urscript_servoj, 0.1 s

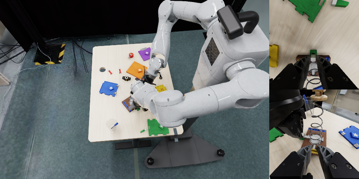R joints -38 -37 -19 -106 67 3 -25, 361 -77 47, 54 47 -70, 67 -74 2, 18. L joints 2 -81 47 -82 67 -36 -12, 372 1 35, 4 -10 -99, 84 53 -2, 15. Camera 428 470 1071, -4 -50 -86, -100 9 0
servoj([-0.6601, -0.6513, -0.3314, -1.8565, 1.1620, 0.0589, -0.4377]) # right
rq_move(197) # right
servoj([0.0423, -1.4200, 0.8155, -1.4283, 1.1765, -0.6338, -0.2180]) # left
rq_move(208) # left

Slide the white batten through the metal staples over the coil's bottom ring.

servoj([-0.6762, -0.6723, -0.3229, -1.8389, 1.1823, 0.0472, -0.4549]) # right
rq_move(255) # left
